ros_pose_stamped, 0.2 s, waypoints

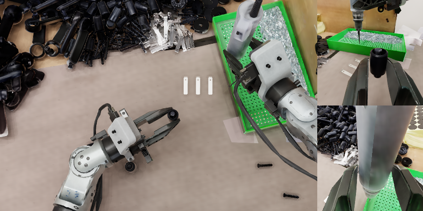R 415 -72 133, 76 58 -30, 60 -80 0, 38. L 296 39 81, 53 -85 -1, -85 -53 2, 19. Camera 142 8 852, 22 7 -97, 6 -100 -6
right_pose: {position: {x: 0.4145, y: -0.0725, z: 0.1330}, orientation: {x: -0.766, y: -0.256, z: -0.558, w: 0.189}}
right_gripper: {position: 0.0379}
left_pose: {position: {x: 0.2957, y: 0.0395, z: 0.0810}, orientation: {x: 0.624, y: -0.338, z: 0.613, w: 0.348}}
left_gripper: {position: 0.0193}

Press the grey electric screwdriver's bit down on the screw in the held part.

right_pose: {position: {x: 0.4088, y: -0.0687, z: 0.1638}, orientation: {x: -0.768, y: -0.257, z: -0.555, w: 0.188}}
right_gripper: {position: 0.0000}
left_pose: {position: {x: 0.2957, y: 0.0395, z: 0.0810}, orientation: {x: 0.623, y: -0.338, z: 0.613, w: 0.349}}
left_gripper: {position: 0.0000}
